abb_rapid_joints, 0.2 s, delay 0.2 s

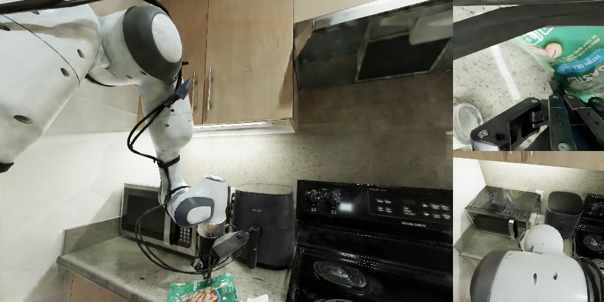R joints -4 22 3 -135 31 166 -100, 549 -21 20, 19 13 -97, -93 35 -14, 0. Camera -25 -306 391, 92 38 8, 37 -93 4
MoveAbsJ [-4.5,21.9,3.3,-134.7,30.8,166.3,-100.0], vmax, fine, tool0;
g_MoveTo 0.4;

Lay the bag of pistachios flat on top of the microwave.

MoveAbsJ [-5.6,20.7,4.1,-136.7,31.9,167.0,-101.4], vmax, fine, tool0;
g_MoveTo 0.0;
